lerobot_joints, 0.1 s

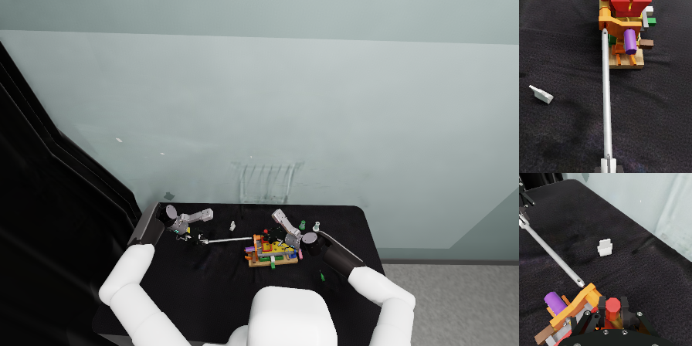R joints 62 32 -79 -81 64 21 6, 561 39 156, 49 71 -50, 82 -57 -1, 16. L joints -83 53 101 -53 -39 0 -71, 514 328 123, 9 -48 -87, -99 -17 0, 18. Camera -79 65 1197, 70 2 -71, 5 -100 3
{"right_j1.pos": 62.2, "right_j2.pos": 32.0, "right_j3.pos": -78.8, "right_j4.pos": -81.3, "right_j5.pos": 63.9, "right_j6.pos": 21.5, "right_j7.pos": 6.3, "right_grip.pos": 24, "left_j1.pos": -83.5, "left_j2.pos": 53.3, "left_j3.pos": 101.5, "left_j4.pos": -53.1, "left_j5.pos": -38.7, "left_j6.pos": 0.2, "left_j7.pos": -70.7, "left_grip.pos": 26}

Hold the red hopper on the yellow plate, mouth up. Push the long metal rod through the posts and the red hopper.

{"right_j1.pos": 62.2, "right_j2.pos": 32.0, "right_j3.pos": -78.8, "right_j4.pos": -81.3, "right_j5.pos": 63.9, "right_j6.pos": 21.5, "right_j7.pos": 6.3, "right_grip.pos": 0, "left_j1.pos": -83.5, "left_j2.pos": 52.6, "left_j3.pos": 101.4, "left_j4.pos": -53.3, "left_j5.pos": -38.8, "left_j6.pos": 0.8, "left_j7.pos": -70.3, "left_grip.pos": 0}
